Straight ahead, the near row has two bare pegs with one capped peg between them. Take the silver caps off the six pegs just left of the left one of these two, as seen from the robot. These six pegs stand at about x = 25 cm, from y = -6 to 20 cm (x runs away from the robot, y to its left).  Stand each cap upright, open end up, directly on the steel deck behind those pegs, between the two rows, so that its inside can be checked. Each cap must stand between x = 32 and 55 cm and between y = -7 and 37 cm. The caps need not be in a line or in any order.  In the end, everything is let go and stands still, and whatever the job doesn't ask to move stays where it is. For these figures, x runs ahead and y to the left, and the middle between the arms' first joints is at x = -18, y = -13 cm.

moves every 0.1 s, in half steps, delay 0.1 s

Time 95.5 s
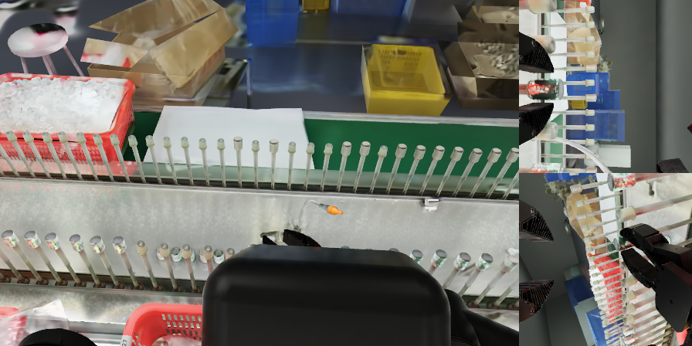C548 R507670360444536575417468454044e621648277 L497706373506500600600500494035e438673256

L501512502
L501508502
L501504502
Le494500517
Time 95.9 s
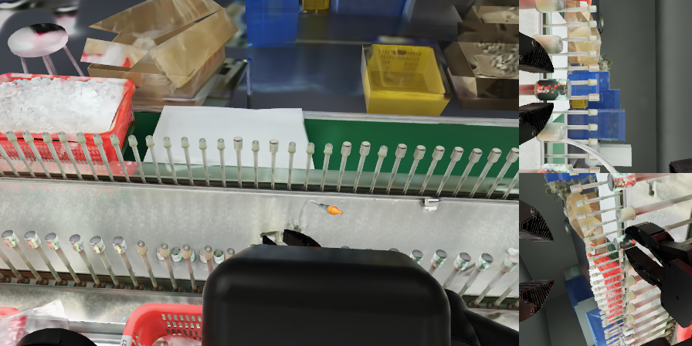C548 R507670360444536575417468454044e621648277 L497708373506500600600501494035e438673258

Le492500516
hold
hold
hold
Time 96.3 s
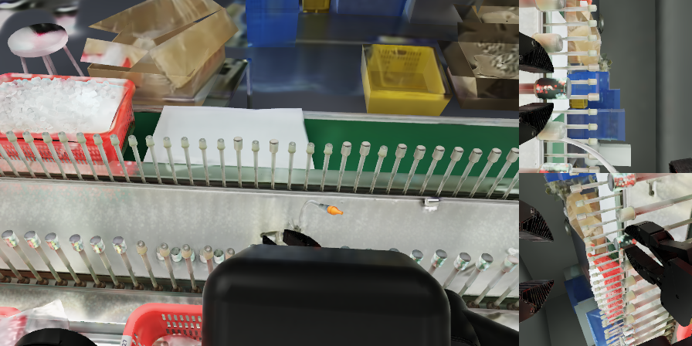C548 R507670360444536575417468454044e621648277 L497708373506500600600500494035e437673260

hold
hold
L500500500500500498480
L500500500500500498480
L500502500500500500485
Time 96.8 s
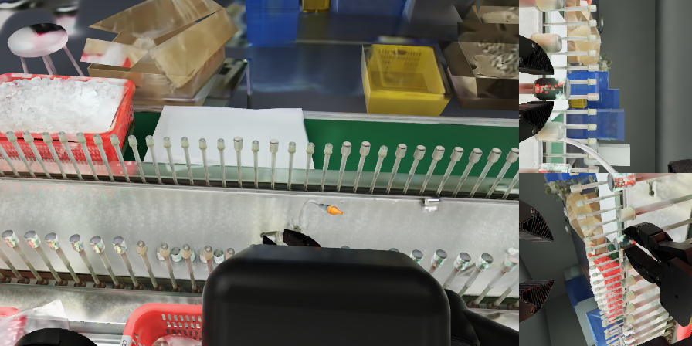C548 R507670360444536575417468454044e621648277 L497708374506500600600500494028e437673260

L500502500500500500491
L500488500500500500491e485498511
L500476500500500500491e477496509
L500448500
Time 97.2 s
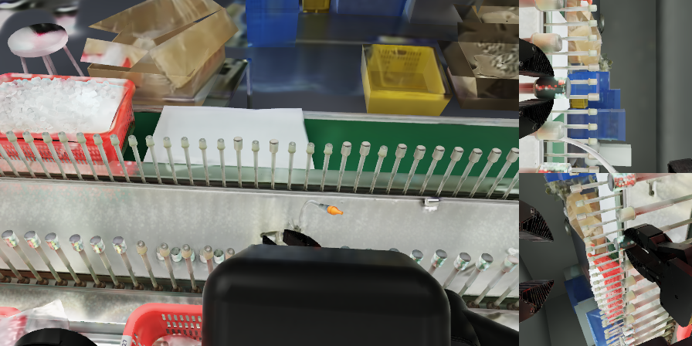C548 R507670360444536575417468454044e621648277 L497707373506501600600500494026e435673261

L500428502
L500432500
L498438500498506500490
L496436501496512501490
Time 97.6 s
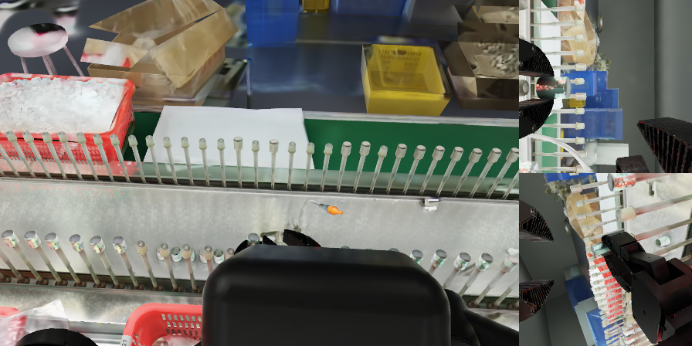C548 R507670360444536575417468454044e621648277 L498696373507501600600500493026e429671260

R499500504502500500500 L491450504495522503490
R497500505 L491474504491530504490
R485504519510500509500 L486490505488534507490
R474502530521500516500 L488486507490534508490
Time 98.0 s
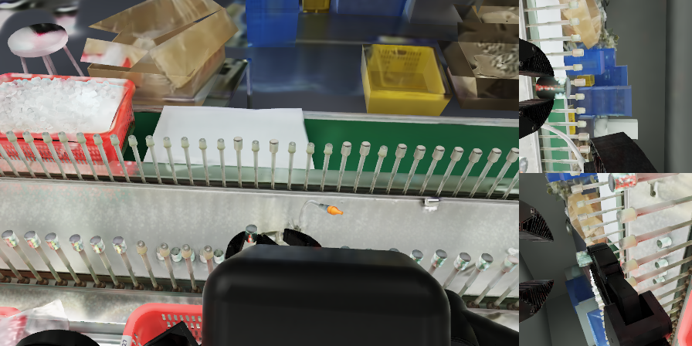C548 R506670362444533576418468453044e620649277 L496690374525508597597502475026e415665261

R471516534520500518500 L485486509492534508490e433452518
R466516537522500518500 L488486507490534506490e439452519
R470514536520502518500 L486488507490534506490
R474514530516500517500 L485488509490534508490
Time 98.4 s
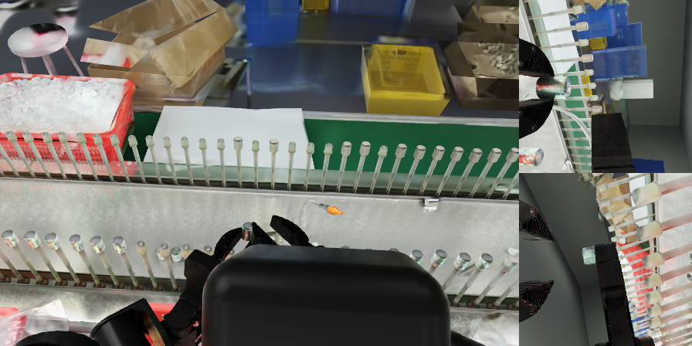C548 R501670369441512580422467447044e613656275 L495689374548518586587503451026e402655266

R479512526512500511500 L485486511490534508490
R483510525509502506500 L487484509490534508490
R485502519505500503500 L487486511492532508490
R485502517 L487486511492532506490
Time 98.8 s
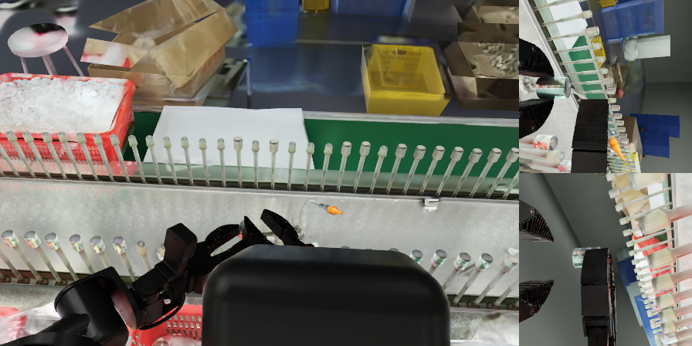C548 R497672374440501580424466444044e606661275 L493688374567529569572501430026e393645272

R488496515 L490478514495522505490
R490496514 L496470517497512503490
R493496511 L504470509498508501490
R493496511 L505474505
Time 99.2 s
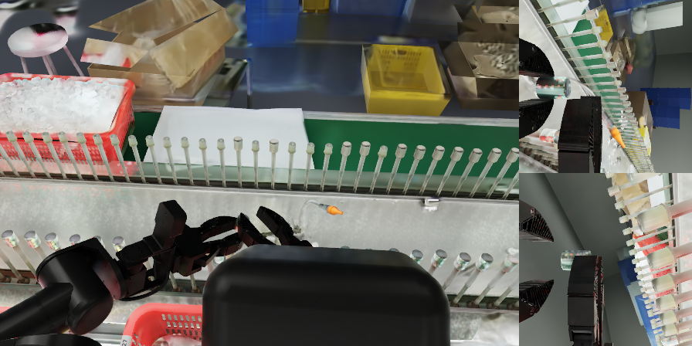C548 R495673376440500580425466444044e603662276 L492685376574534557561500421026e390639277

R494494509 L505478503
R494494509 L507480504
R496496509 L505482505
R493496511 L503486503
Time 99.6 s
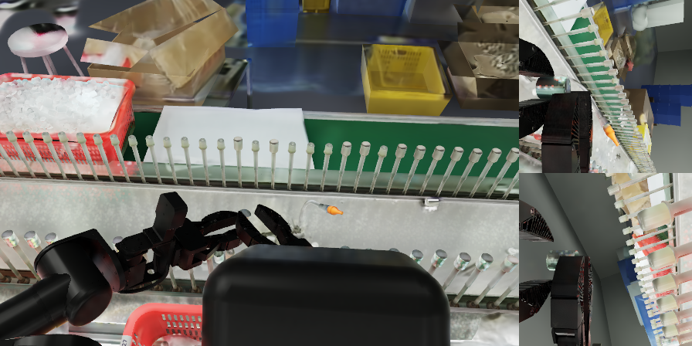C548 R494673377440500580425466444044e602663277 L492682377575535556560499420026e389638279

R493496513 L501492502
R493494511 L501494502
R496494509 L501496502
R496494507 L502496500
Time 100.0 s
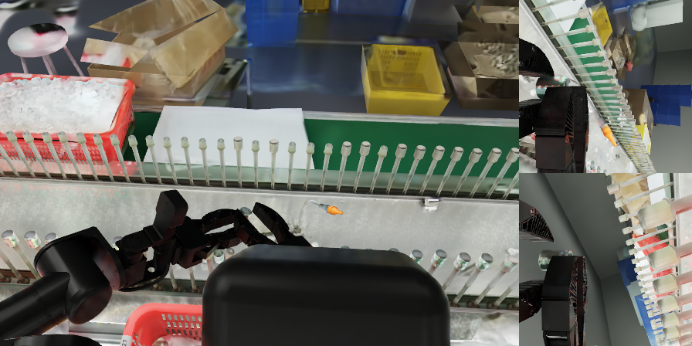C548 R493673379440500580425466444044e601663278 L493681377575535556560500420026e389638279

R499494506 L502496500
R499496504 L502496500
R499496504
R499496504
R500496502
hold
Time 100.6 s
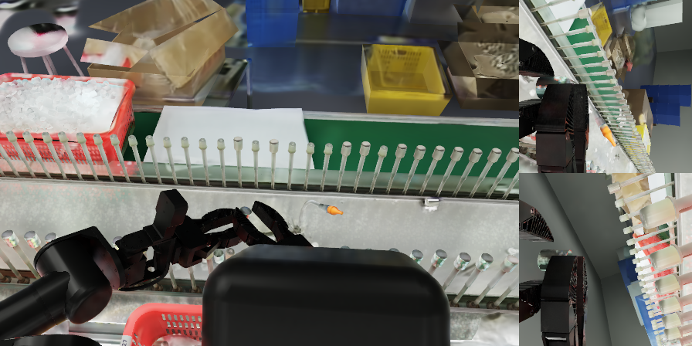C548 R492672379440500580425466444044e601663279 L493681377575534556560500420026e389638279

hold
hold
R500498500500500500473
R500498502500500500473
R500500500500500500478
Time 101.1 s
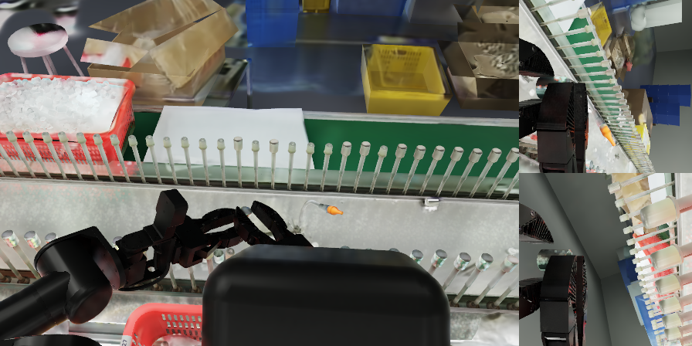C548 R492672380440500580425466444032e601663279 L493680377575534556560500420026e389638279

R500500500500500500491
R500500500500500502492 L498500500500500500517
R500500500500500500492 L498500500500500500517
R500502500497500503490 L491498494500500500514
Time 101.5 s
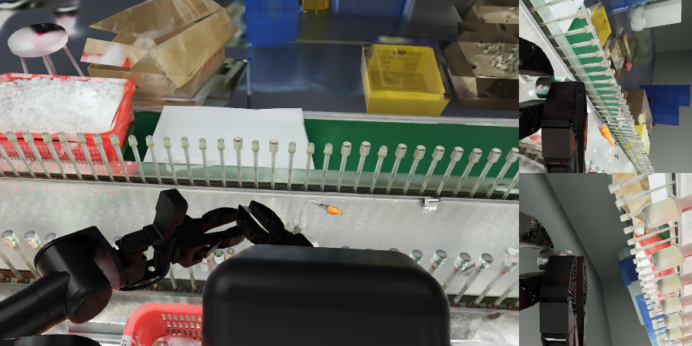C548 R492672380440500580425466443026e600663278 L493680377575534557560500420036e389637279

R500502498494500509490 L485496488500500500505
R500500498475502535490 L473492483
R500502500456502559490 L469488477
R500502500446500573490 L477478486
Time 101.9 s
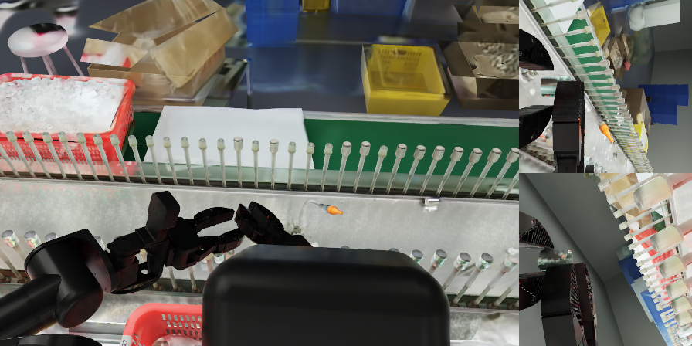C548 R492672380440500580433446449026e599665277 L490678375576533556560499420041e386634277

R504502501446500573490 L491472494
R504500501465502547490 L498478500
R504498501475502535490 L500484502
R502500500472500538490 L501484504
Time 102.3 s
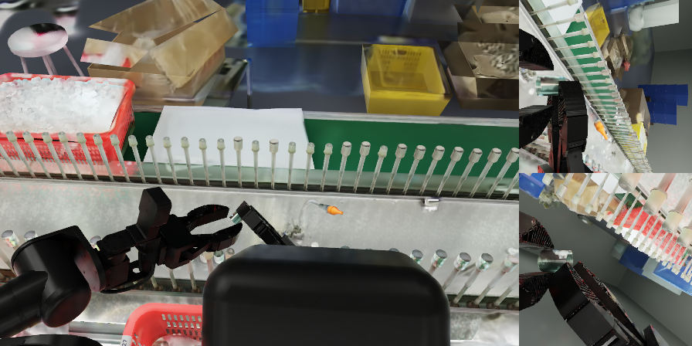C548 R492672380440500580464411473026e595668271 L488674373576534556560499420041e384628277

R502500500475502535490 L502480507
R500500498478502529490 L501484504
R500500498478500527490 L501486504
R502498500462500550490 L502492507
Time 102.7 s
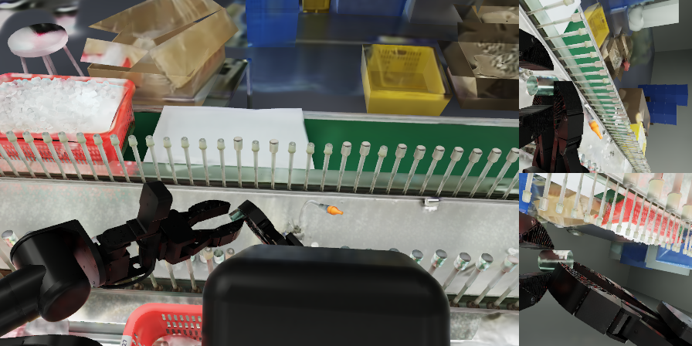C548 R492672380440500580486401490026e592669268 L489671374576534556560499420041e384627278

R502498500446500573490 L506494510
R502498499455502563490 L506498508
R504500501468502545490 L503502505
R500500500484500523490 L501504502
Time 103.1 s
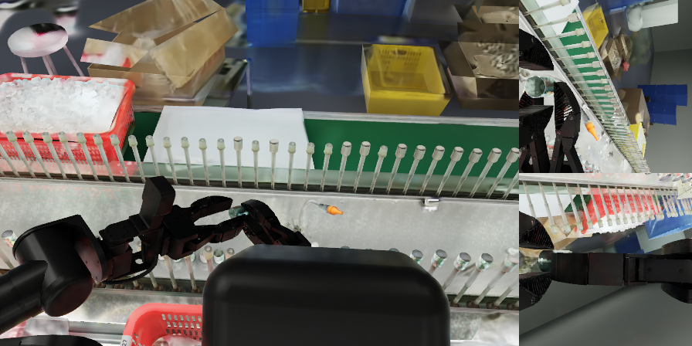C548 R492672380440500580528406521026e588671264 L490669375576533556560500420041e384628278

R504500501497500505490 L500504502
L498504501
L498504500
R500504498 L498504500
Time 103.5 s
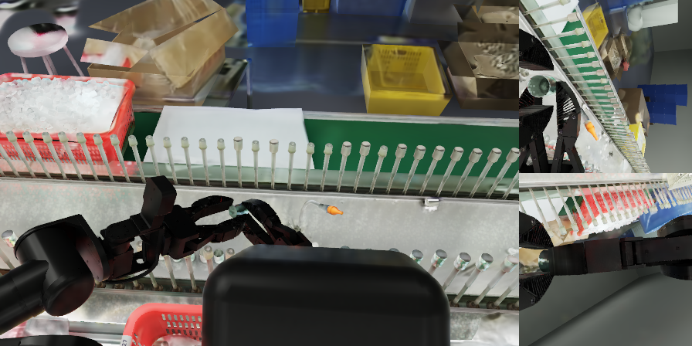C548 R492672380440500580534409525026e586672262 L490669375575533556560500420041e384629279

R500504498 L498504501
hold
hold
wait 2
L500500500500500500475
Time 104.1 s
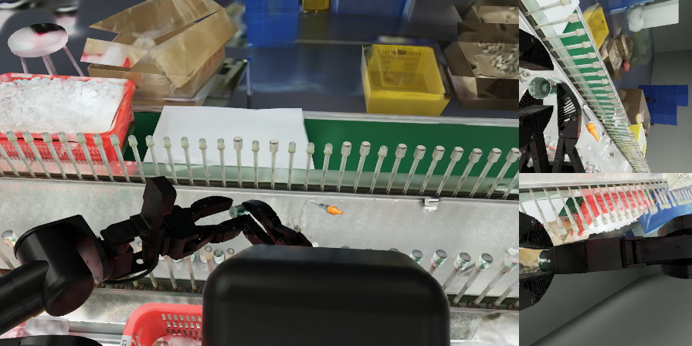C548 R492672380440500580534409525026e587672262 L490670375575534557560500420041e384629279

L500500500500500500475
L500500500500500500481
L500500500500500500490
R500500500500500500520 L500500500500500500491
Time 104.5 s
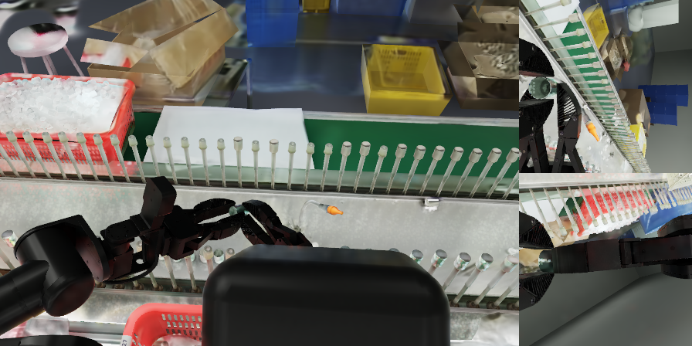C548 R492672380440500580534409525026e587672262 L490670375575534557560500420026e384629279

R500500500500500500520 L500500500500500500491
R506500491500500500516 L494500507
R512500485500500500507 L490502516500502502490
R524498471496500499500e533490477 L486512531498504508490
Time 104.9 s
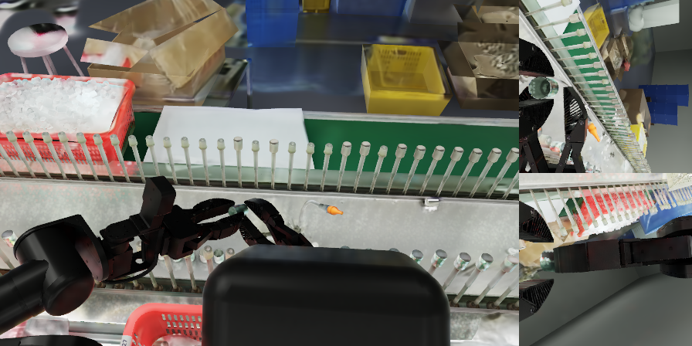C548 R493672378440500580533409525043e588671261 L489670376575534556560500420026e385629279

R533496461493502496500e539486469 L485522542497504512490
R532496457486500490500 L489534549496506517490
R526494457483500487500 L496544548492510523490
R527488468485502488500 L500546549492512523490
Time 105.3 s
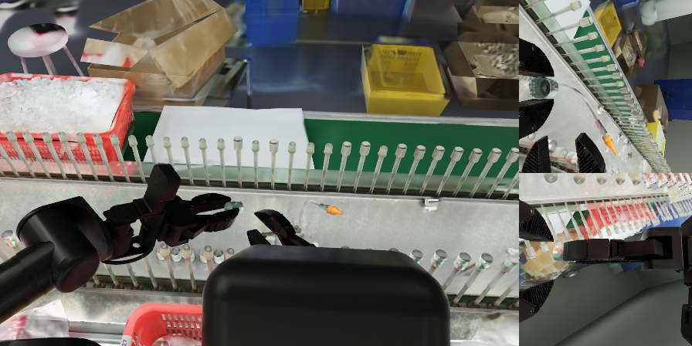C548 R499673371440509579529410532044e594669256 L487677383574545551556503417026e388633285

R522490471485500488500 L501544552492512523490
R521490476486500490500 L502548550492510525490
R517488482489502493500 L502546550492510525490
R514492485491502494500 L502550548492512525490
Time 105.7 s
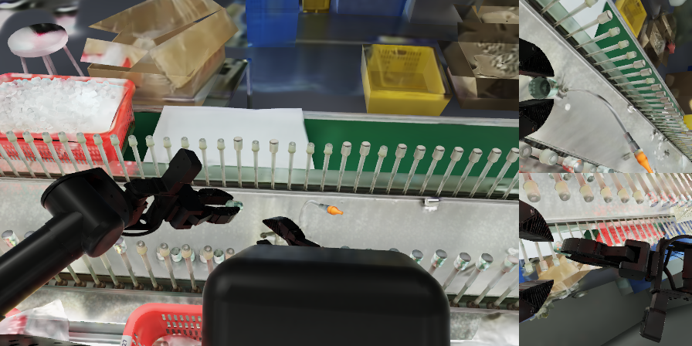C548 R503672365441523578521412542044e598667252 L486688393568561541548506412026e397638298

R512494487491500494500 L502550550492512525490
R509496488493500494500 L501552544489512526490
R509494490495500495500 L501552537489512526490
R507496487493500496500 L499554520491512529490
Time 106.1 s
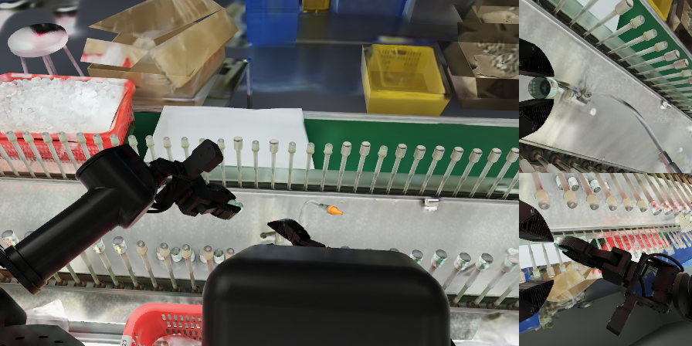C548 R505671363443530576517414547044e598667252 L486700401559575531538508408026e407638311

R509496488493500496500 L495558503490514532490
R506496491495500497500 L496562491488516532490
R506496493 L495562486487516534490
R503496497499500498500 L494564482487514534490
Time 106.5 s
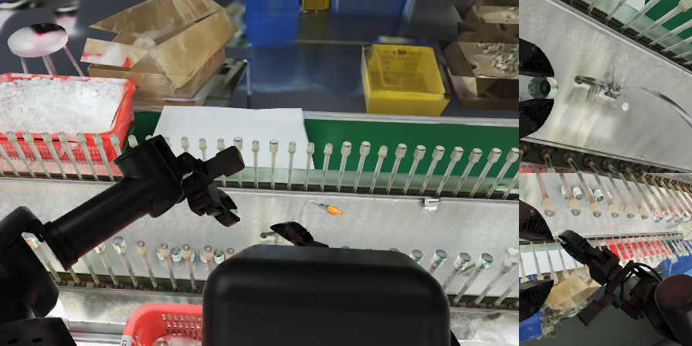C548 R507671360444535575515415551044e599666251 L485712401542589519526508404026e417636321

L496562483487516534490
L494564482487516534490
R500496502 L492564483487514534490
R500496502 L493560486491512529490
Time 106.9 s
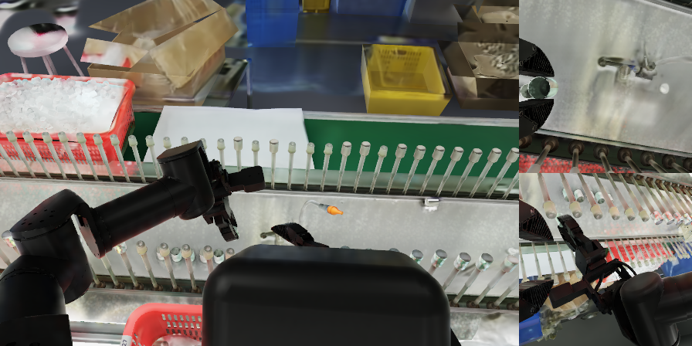C548 R507671360444536574514416552044e599666251 L484725398521598506514503401026e429635328

L494558490493510521490
L496550493495506511490
L495546495
L497540495e519524490
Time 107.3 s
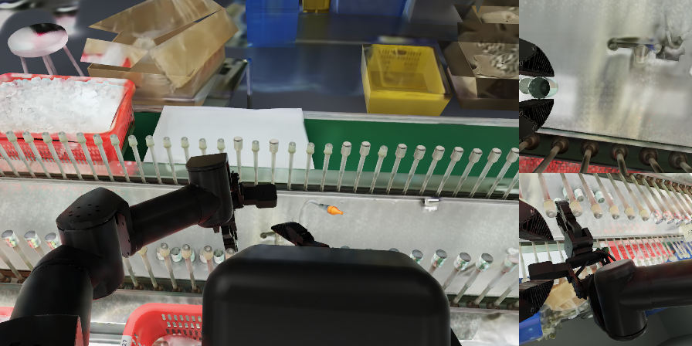C548 R507670360444536575514415551044e599666252 L484736396509600501508500400026e440637330

L498536493
L504526493
L502522499
L502518500
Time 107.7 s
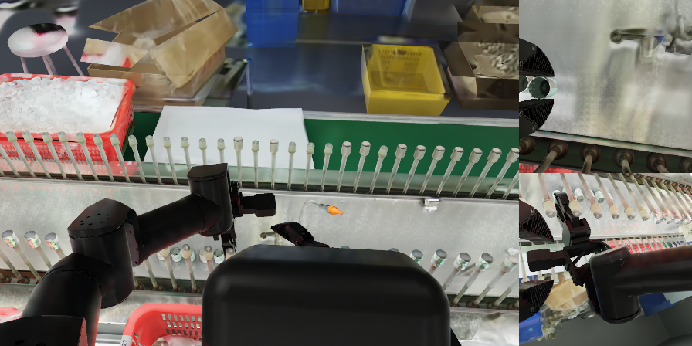C548 R507670360444536575514415551044e599666252 L483742395509600501508500400026e443640329

L502516499
L500516500
L502514500
L502514500
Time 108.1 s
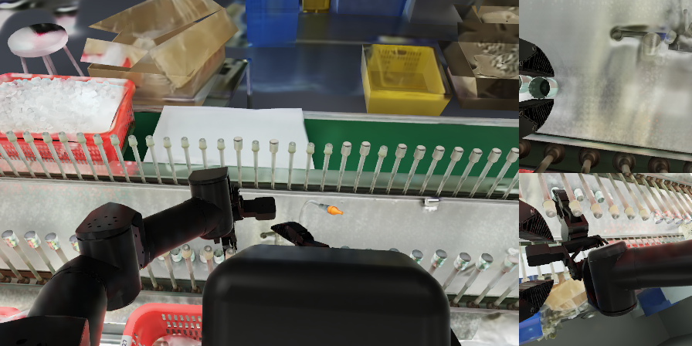C548 R507670360444536575514415551044e599666252 L483746395509600501508500400026e445641328

L502512499
L502510499
L502508500
L502504500
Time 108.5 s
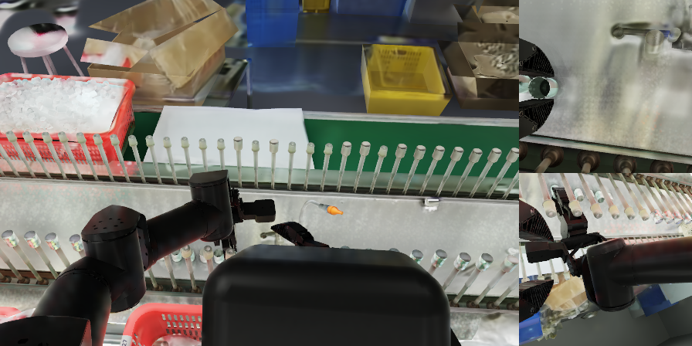C548 R507670360444536575514415551044e599666252 L483748395509600501508500400026e447642328

L500504498
L500504498
L500504498
L501502496
L501502496
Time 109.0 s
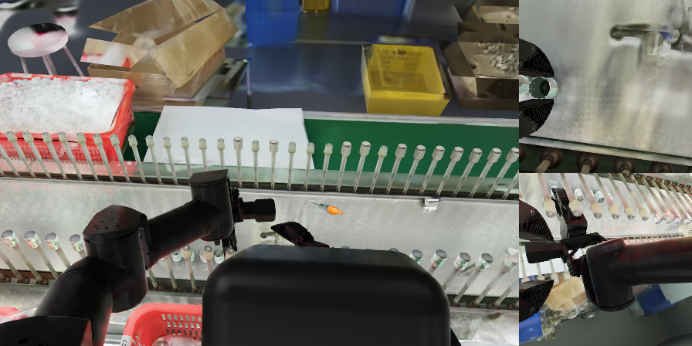C548 R507670360444536575514415551044e599666252 L483748395509600501508500400026e447642328

L501504496
L500504498
hold
hold
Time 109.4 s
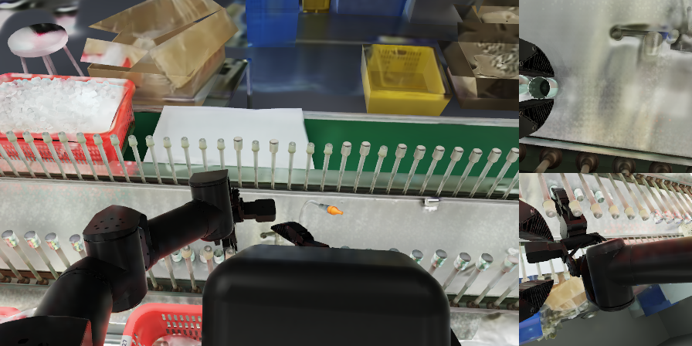C548 R507670360444536575514415551044e599666252 L483748395509600501508500400026e447642328

L501502496500500500514
L501502496500500500511
L499494498500500500508
L498484501
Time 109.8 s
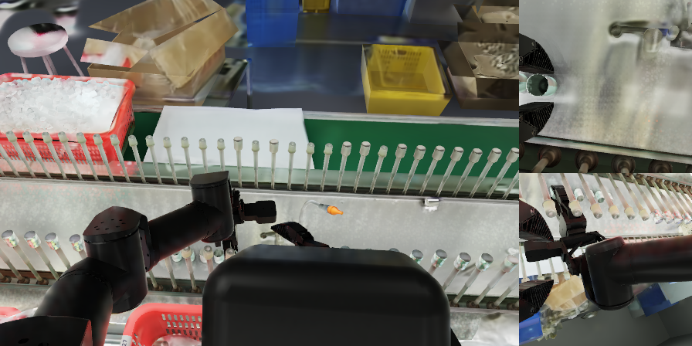C548 R507670360444536575514415551044e599666252 L483748394509600501508500400034e447642328

L497458503500498498500
L499436504501496496500
L492420514506490491500
L492416516510484484500
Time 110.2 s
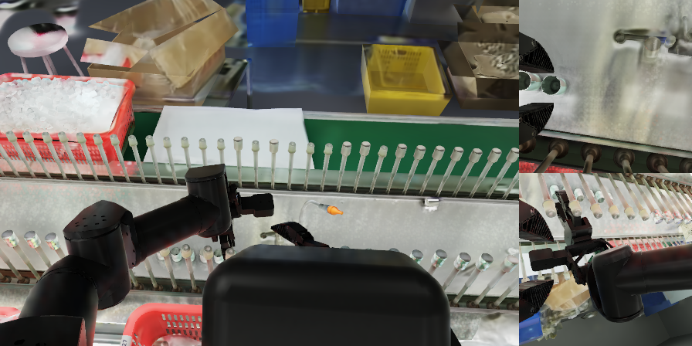C548 R507670360444536575514415551044e599666252 L482740394510599502511500401035e439640328

L482422520511478480500
L480430520512476476500
L479436517513474474500
L475434516513472474500
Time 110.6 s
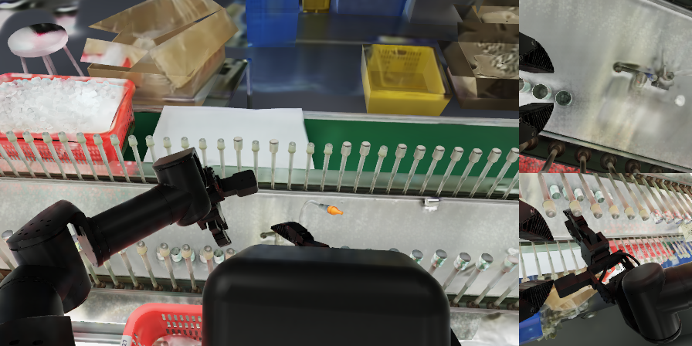C548 R507670360444536575514415551044e599666252 L478726398523597512527506404035e425638324

L475434518512474476500
L477434519514474477500
L470434513514474477500
L464434505512474476500
